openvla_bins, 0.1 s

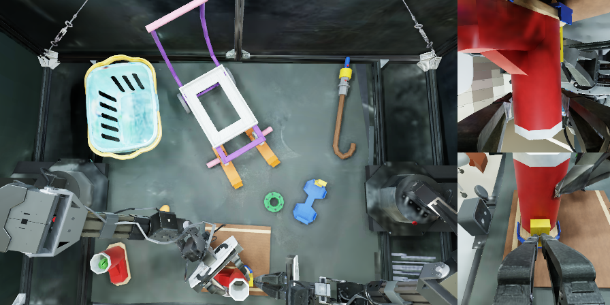R 77 344 771, -93 3 36, 2 -99 14, 0. L 22 332 724, 63 71 31, 72 -68 9, 48. Camera 866, -1 -15 -99

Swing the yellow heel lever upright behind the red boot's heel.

128 128 129 128 128 128 0 128 128 128 128 128 128 16
